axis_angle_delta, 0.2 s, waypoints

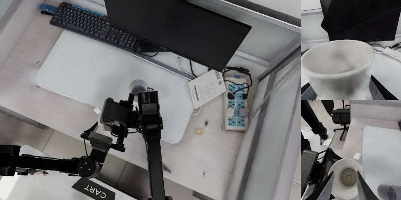R 298 24 305, -19 78 -59, 97 22 -2, 40. L 291 33 219, 99 12 -1, 12 -99 -6, 80. Camera 192 -175 1147, 26 12 -96, 43 -90 0

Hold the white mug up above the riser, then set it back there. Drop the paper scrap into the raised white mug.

right position: 0.0 0.0 0.0; rotation: 0.48 -0.78 -0.40 0.1; gripper: 4.2
left position: 0.0 0.0 1.6; rotation: -0.90 -0.43 0.00 4.7; gripper: 3.9
